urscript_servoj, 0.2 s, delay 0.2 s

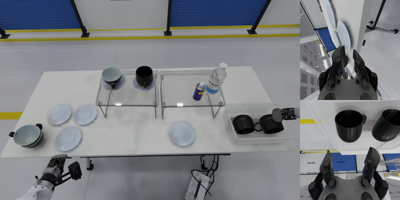R joints 18 -22 -40 -61 -165 11 -42, 496 -577 144, 38 0 -92, 0 100 0, 98. L joints 115 -15 -65 -103 110 20 -23, 352 452 42, 85 5 -53, -53 -3 -85, 21. Camera 157 31 780, 57 1 -82, -1 -100 -2
servoj([0.3164, -0.3876, -0.7009, -1.0616, -2.8876, 0.1860, -0.7401]) # right
rq_move(46) # right
servoj([2.0071, -0.2691, -1.1381, -1.7966, 1.9175, 0.3528, -0.3937]) # left
rq_move(209) # left

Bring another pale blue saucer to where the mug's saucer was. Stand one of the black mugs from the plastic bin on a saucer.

servoj([2.0139, -0.2626, -1.1465, -1.7717, 1.9000, 0.3725, -0.3712]) # left
rq_move(208) # left
